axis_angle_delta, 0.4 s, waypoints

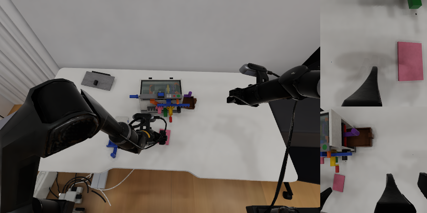R 369 -270 205, 38 26 -89, 3 -96 -27, 39. L 286 31 47, 45 -25 -86, -12 -97 22, 74. Camera 22 -2 684, 54 2 -84, 3 -100 0

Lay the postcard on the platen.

right position: 0.0 0.0 0.0; rotation: 0.39 0.13 -0.91 0.1; gripper: 3.8
left position: -0.7 -4.0 0.1; rotation: 0.65 -0.76 0.00 17.0; gripper: 7.4
